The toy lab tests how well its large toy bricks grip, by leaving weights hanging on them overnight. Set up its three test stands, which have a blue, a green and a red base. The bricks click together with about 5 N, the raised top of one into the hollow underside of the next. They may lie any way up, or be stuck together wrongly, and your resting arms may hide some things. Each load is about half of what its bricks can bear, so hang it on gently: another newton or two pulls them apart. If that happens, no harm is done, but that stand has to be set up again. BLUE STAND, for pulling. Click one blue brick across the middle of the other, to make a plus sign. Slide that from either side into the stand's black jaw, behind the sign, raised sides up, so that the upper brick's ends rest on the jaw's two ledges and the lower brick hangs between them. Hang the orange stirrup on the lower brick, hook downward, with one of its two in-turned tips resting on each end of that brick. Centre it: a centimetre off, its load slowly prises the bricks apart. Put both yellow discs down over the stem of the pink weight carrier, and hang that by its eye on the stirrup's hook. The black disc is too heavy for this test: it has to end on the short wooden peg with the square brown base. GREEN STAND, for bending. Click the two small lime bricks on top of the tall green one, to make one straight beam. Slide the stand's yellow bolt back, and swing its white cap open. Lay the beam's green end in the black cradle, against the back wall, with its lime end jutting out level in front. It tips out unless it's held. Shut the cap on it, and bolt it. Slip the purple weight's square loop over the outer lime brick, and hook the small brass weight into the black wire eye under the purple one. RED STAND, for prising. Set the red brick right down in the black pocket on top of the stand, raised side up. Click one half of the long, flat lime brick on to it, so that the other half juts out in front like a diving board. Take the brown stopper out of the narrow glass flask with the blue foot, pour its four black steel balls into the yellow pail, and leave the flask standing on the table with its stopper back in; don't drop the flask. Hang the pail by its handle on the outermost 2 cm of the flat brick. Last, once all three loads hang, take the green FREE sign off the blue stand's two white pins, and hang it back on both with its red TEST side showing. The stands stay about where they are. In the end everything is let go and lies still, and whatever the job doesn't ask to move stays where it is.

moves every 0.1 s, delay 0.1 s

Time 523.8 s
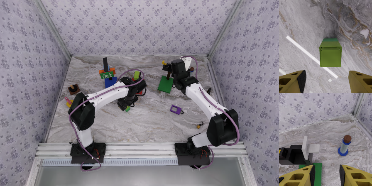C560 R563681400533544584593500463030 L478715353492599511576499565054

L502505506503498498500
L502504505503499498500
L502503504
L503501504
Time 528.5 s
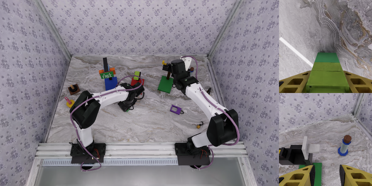C560 R563681400533544584593500463030 L477729357493598516573494568031

R534516475488499498500 L506466497
R535518469486498498500 L504466496502502499490
R531523466484496499500 L502468494503502499490
R527527466483496499500 L501468493503503499490
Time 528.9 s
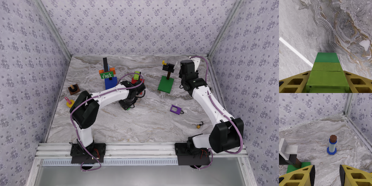C560 R574679395536546581592498461030 L478725357493598516573494568031

R524529463482495500500 L503472495504502497490
R522530460482495501500 L504476497504502496490
R520530460482495502500 L505481497504502496490
R517530457482495503500 L505480497506502495490
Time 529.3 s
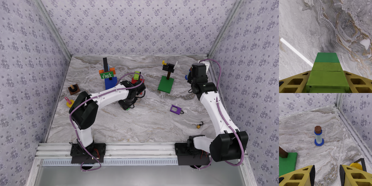C560 R584680385536553577592494461030 L478723357492598517573494568031

R514531455482494504500 L506477497508503495490
R511532455483494505500 L507475497510503494490
R507532453483494506500 L508475498513503493490
R504532452484494507500 L509477499515503492490
